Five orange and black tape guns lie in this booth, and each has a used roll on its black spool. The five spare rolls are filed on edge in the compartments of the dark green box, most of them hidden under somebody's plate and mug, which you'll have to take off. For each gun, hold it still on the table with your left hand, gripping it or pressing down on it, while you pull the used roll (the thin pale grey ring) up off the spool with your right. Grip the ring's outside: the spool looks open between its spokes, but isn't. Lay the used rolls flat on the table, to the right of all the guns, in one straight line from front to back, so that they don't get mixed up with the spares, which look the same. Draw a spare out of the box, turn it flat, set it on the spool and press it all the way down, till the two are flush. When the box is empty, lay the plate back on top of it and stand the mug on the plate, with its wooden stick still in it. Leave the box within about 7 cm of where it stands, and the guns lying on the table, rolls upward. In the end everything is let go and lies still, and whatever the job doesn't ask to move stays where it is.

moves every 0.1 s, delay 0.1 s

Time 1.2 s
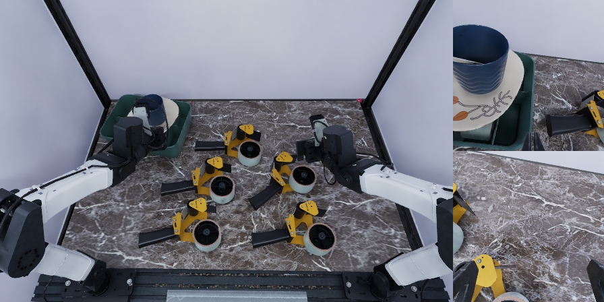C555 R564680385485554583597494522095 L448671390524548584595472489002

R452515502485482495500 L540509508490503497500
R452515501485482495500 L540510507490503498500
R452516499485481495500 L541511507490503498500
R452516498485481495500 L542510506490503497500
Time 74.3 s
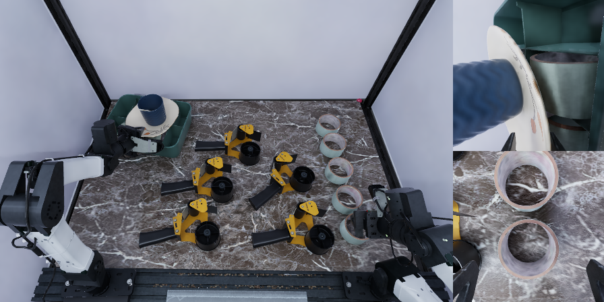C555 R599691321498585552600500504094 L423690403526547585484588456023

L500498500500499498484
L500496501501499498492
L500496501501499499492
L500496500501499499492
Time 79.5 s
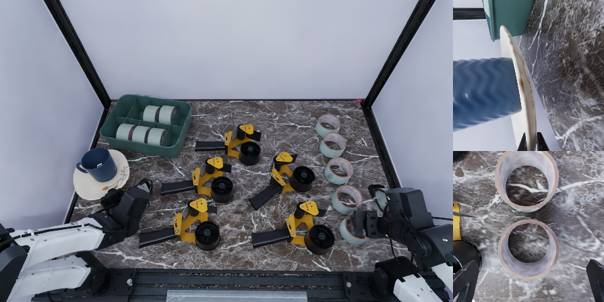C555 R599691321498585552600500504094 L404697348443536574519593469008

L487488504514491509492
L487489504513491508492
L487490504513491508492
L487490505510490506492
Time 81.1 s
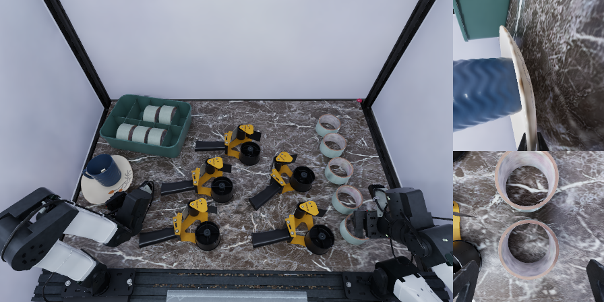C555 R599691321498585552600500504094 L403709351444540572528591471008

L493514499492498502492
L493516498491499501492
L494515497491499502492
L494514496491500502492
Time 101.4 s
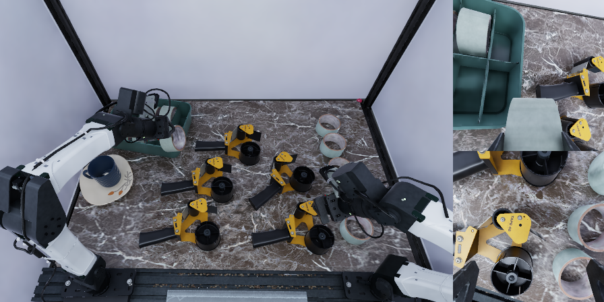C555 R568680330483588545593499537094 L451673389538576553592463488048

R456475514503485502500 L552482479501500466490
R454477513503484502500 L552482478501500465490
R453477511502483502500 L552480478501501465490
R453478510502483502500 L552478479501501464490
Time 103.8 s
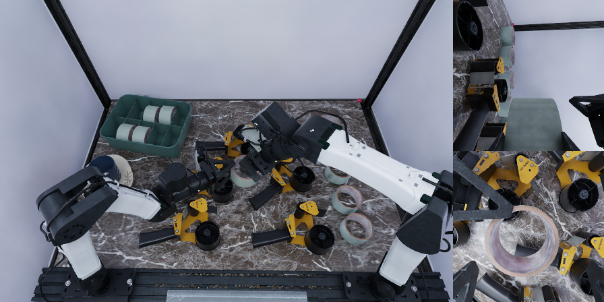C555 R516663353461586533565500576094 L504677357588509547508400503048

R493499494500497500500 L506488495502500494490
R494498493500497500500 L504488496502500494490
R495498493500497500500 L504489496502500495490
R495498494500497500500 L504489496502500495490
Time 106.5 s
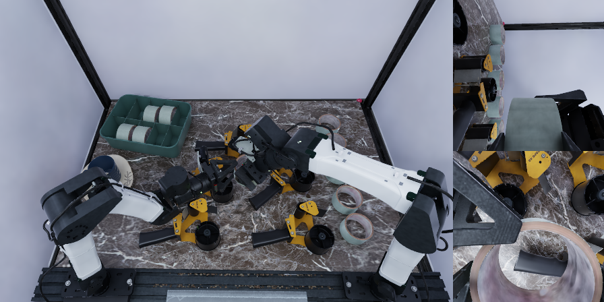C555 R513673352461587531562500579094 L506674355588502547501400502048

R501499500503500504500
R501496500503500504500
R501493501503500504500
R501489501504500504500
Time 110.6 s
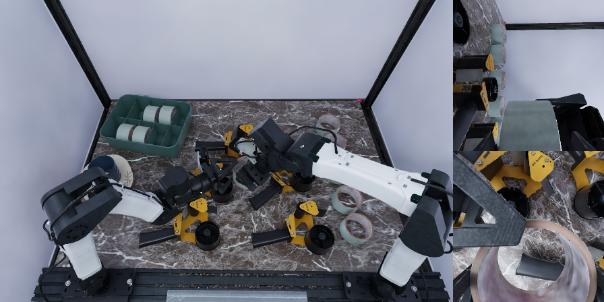C555 R512674351456584532561502579087 L506675355588503547502400503067

R502498502 L470499486
R502498502 L458499491502500507500
R502498502 L454493502504501511500
R502498501 L455492517506501517500
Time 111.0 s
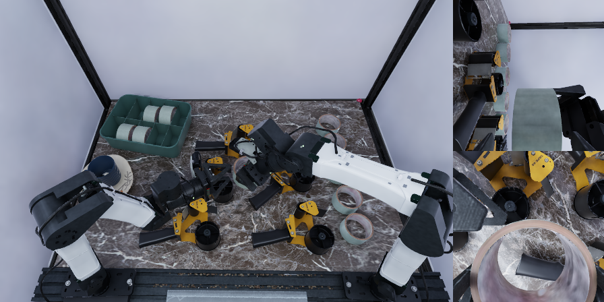C555 R512674351456584532561502579087 L499675352588505548504400503067

R501498501 L457505520505502524500
L461519518502503530500
L464522518501504531500
L463519517501504531500
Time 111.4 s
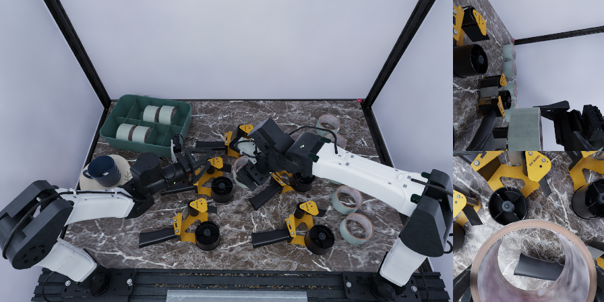C555 R513674352457584533562500579087 L486669362584514552520402495067

L462518517500505531500
L461519516500505531500
L460519515500505530500
L459521513500505529500
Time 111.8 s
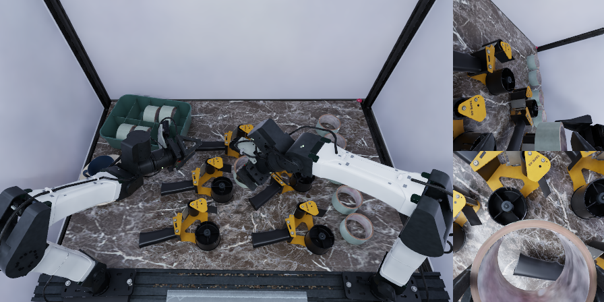C555 R513674352457584533562500579087 L475669371578532554544411490067

L458521513500505529500
R491501488 L459520514500505528500
R483504477500499501490 L459522515499504527500
R475507467500499502490 L459527515498504527488
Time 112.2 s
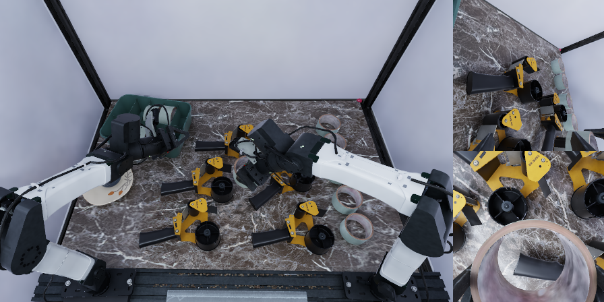C555 R512674351458584533561500579087 L463669379569547556564424485067

R472509463500500503490 L457529516498503527488
R471506467501502505490 L455528517499502527492
R471504471502503506490 L455526518500502526500
R470504472502503507490 L455526518500502525500
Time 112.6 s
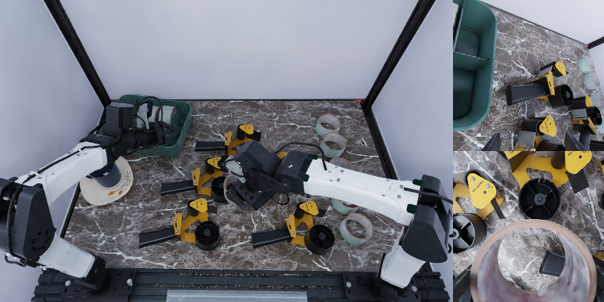C555 R505677338457585530558500582087 L452673387557559557579441483056

R470505471502503506490 L455526518500501525500
R469507471501504506490 L455526518499501524500
R468510471501504505490 L455525518499501524500
R468514471501504505490 L455524519500501523500
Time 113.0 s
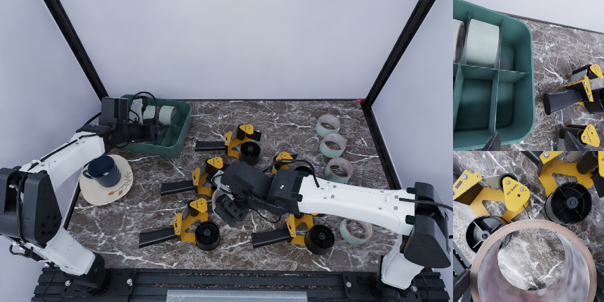C555 R496678327453582531557501582087 L441677395544568559589459481056

R469515472501504504490 L455524519500501523500
R477509483501504504490 L466520511499501517500
R479510486501504505490 L469519510499501516500
R480509490501504505490 L471516509499501515500
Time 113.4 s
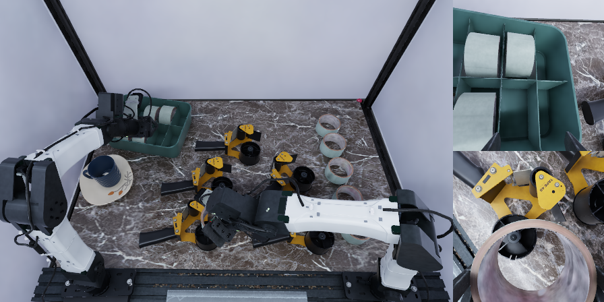C555 R489683317452582531557502582087 L431682402531572562595477479056

R478510489502503505490 L470515510499500515500
R483511490501502504490 L475514507498500511500
R487513495501502503490 L477513504498500510500
R491513501501503503490 L480512503497500508500
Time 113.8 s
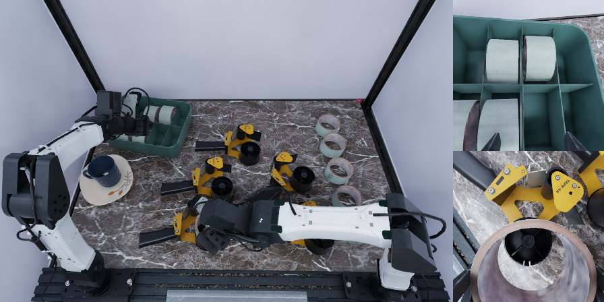C555 R485685314450581532557503582087 L425684406523574563597488478056

R493516502501503502490 L481511504498500508500
R494518501501503501490 L481511503498499507500
R495518501 L482512502497499507500
R495515500 L483511502498499506500
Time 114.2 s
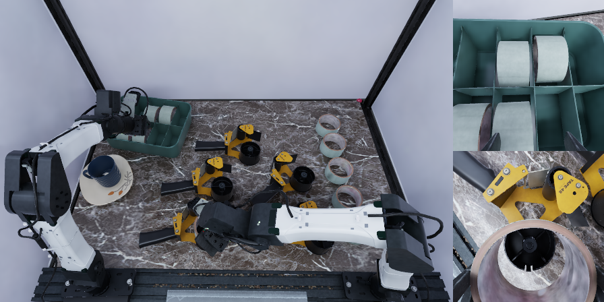C555 R485688314450580533558503581087 L422685408519575564597494478056

R494514500 L483510503498499506500
R494514499 L483509502498500506500
R494513499 L486507502498500504500
R495511499 L488506501498500503500
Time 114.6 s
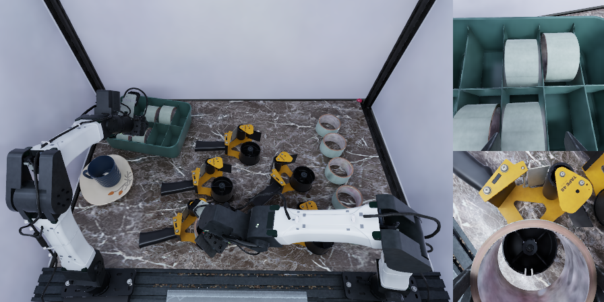C555 R484690314450580533558503581087 L420687410516575564597498478056

R495508500 L491506499498499502500
R496506500 L492507498498499502500
R496506500 L492507497498499502500
R497507500 L492507497
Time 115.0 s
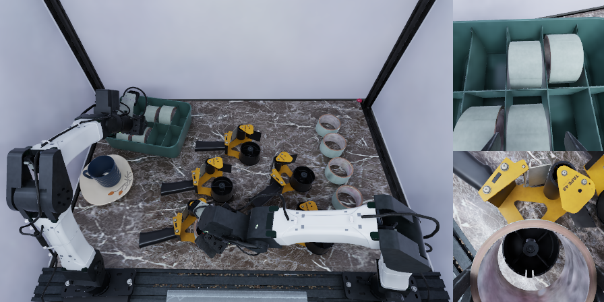C555 R484691314450580533558503581087 L419687410515575564597499478056

R497506500 L493506497
R498505500 L494506497
L497506497
L500505497
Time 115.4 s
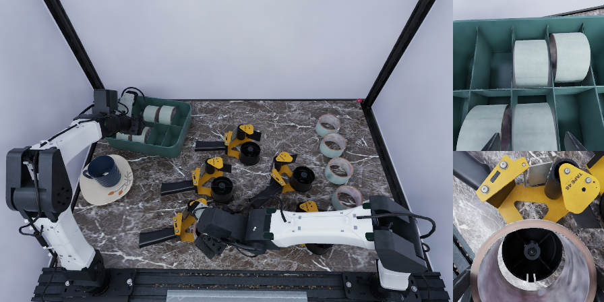C555 R483693314450580534559503581087 L417687411514575564598501479056

L501505497
L501504497
L501504497
L501504497
L501503497
L501503498
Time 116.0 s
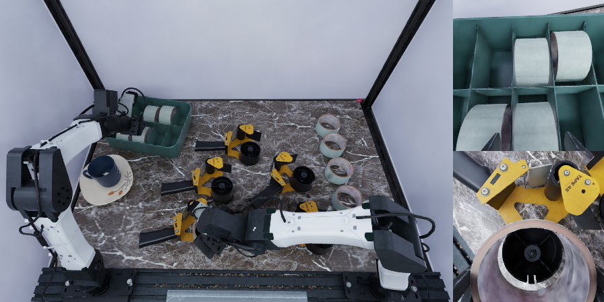C555 R483693314450579534560503580087 L417688410513576564598501478056

L501502498
hold
hold
hold
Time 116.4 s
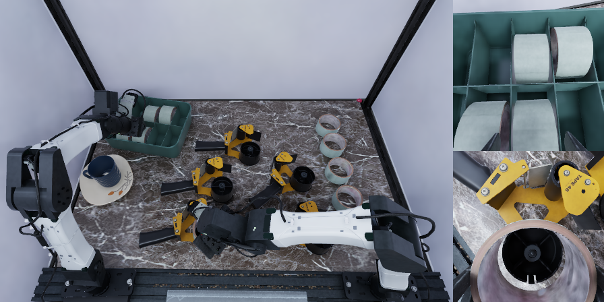C555 R483693314450579534560503580087 L417689410513577563598501478056

L501498501
L500498501
R501503499 L502499500
R501507499 L503500500
R502511499 L503502500
R500512499 L502503500
R495510502 L501503501
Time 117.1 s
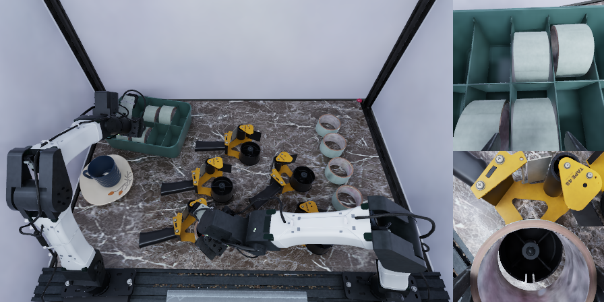C555 R484695314451580534560503580087 L417689409513577562598501479056

R492509504 L501502502
R492511504500499498490 L501504503
R494514503498499496490 L501505504
R495514503496499494490 L501507505
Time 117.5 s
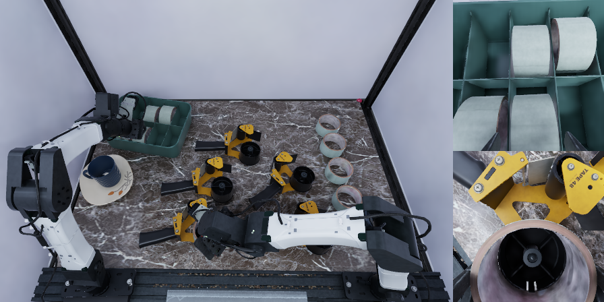C555 R482697314450579535560502580087 L417691408513578561598500479056

R497513501495499493490 L501507506
R498508501495499494490 L501503506
R499510501495499495490 L501502506503500499500
R499510501494499495490 L501502506503500499500
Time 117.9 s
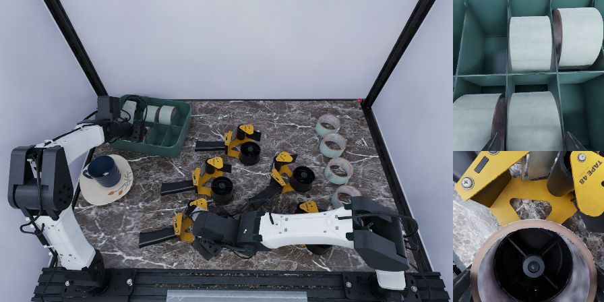C555 R482701314454582534560500580087 L417694408513578561598500479056

R499509501495499496490 L501501506503500499500
R499510501495499497490 L502504505
R499511501496499499490 L502505505
R499508501496499499490 L502503505503500499500
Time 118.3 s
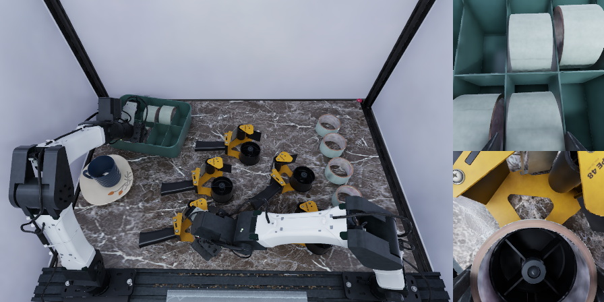C555 R482703314457584532560500580087 L417696408513578561598500479056

R499511501497499499490 L502500506503500499500
R499513500497499499490 L503497506503501499500
R499513501497499500490 L502496506503500499500
R499514501 L502496506503500499500
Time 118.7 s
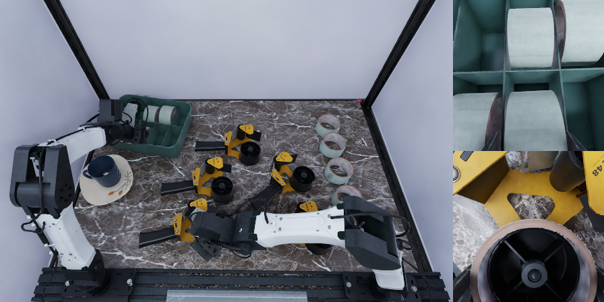C555 R482705314457585532560500580087 L417697408513579560598500479056

R499515500 L502496506503500499500
R499516500 L502496505503500499500
R499514500 L501496504
R499510501 L501497503
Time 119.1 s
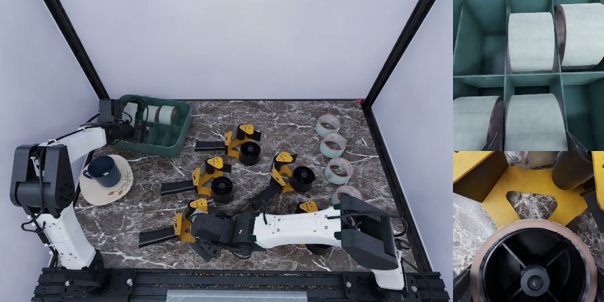C555 R481707314456584531559501580087 L417697409513577562598501479056

R500509501 L501498501501500499476
R500509501 L501499500500500499476
R500509501 L501500499500500499484
R500509501 L501500499500500500485
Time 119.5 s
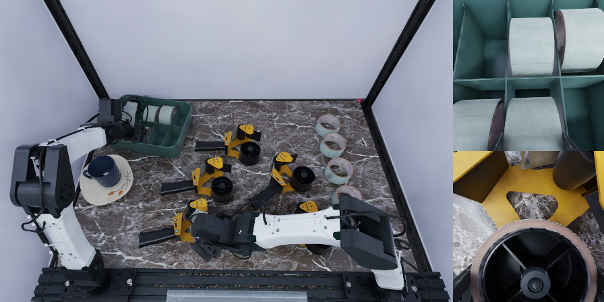C555 R481707314456584531559501580087 L417696409513577563598501479047

R500509501 L501500499500500500485
R500508500
R500508500
R500508501
R500508501
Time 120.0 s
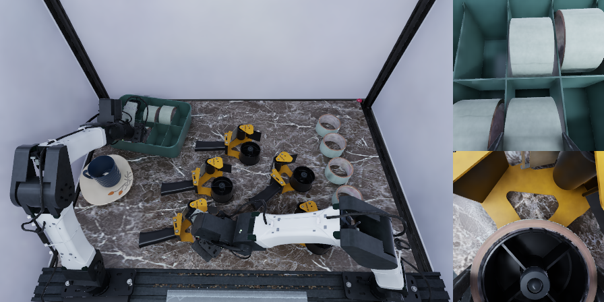C555 R481707314456585531559502580087 L417696410513577563598501479047

R500508501
R500508500
R500508500
R500508501
R500505501499500499514 L501485499
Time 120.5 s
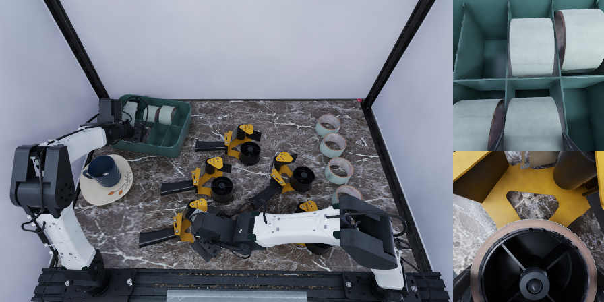C555 R481707314456585530559502580087 L417696410513577563598501479047

R501502501499500499508 L501470499
R501500501499500499508 L501462499
R502496501 L501448500
R502491501 L500437501
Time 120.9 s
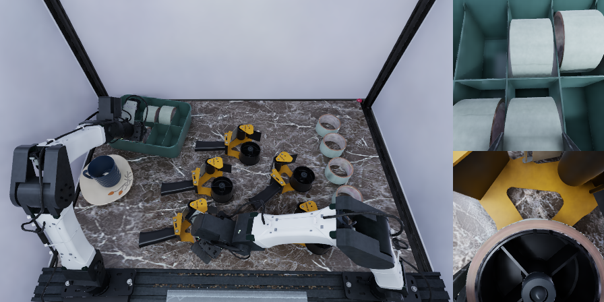C555 R481709314457585529559503581093 L417694409513578561598500479047

R502491501 L500438501
R502491502 L501438499
R502491502 L501441496
R502491502 L501447494
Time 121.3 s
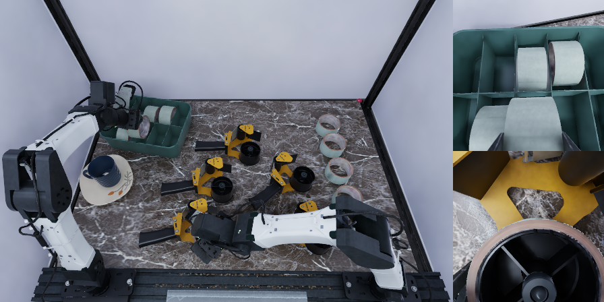C555 R481709314456585528559503581094 L417680411513577563598500479047

R502491502 L501459494
R502491501 L501473493
R501490501 L513481485498501495490
R499490501 L526480480498501489490
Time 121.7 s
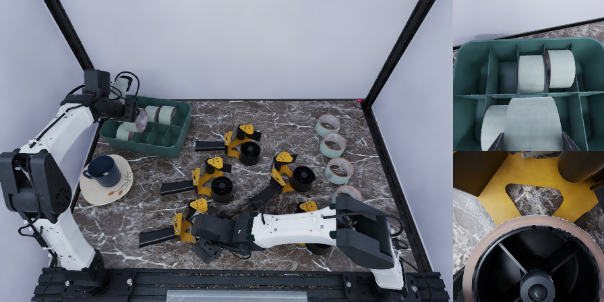C555 R482710314458586528559502581094 L417672410513578561598500479047

R498489502 L538477477499501484490
R497489502 L544478474499500481490
R503478497 L545487472497500479490
R509469493 L544494473496499477490
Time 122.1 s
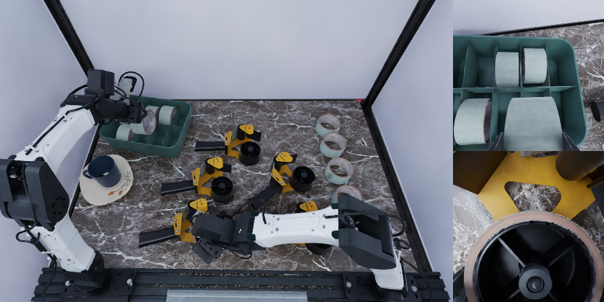C555 R482708313458586528559502581094 L427668404524577560597487478047

R516463489 L543497475496499476490
R521462486 L543495478498499475490
R526469486 L544491481499499474490
R529477486500500495500 L545489482500499473490
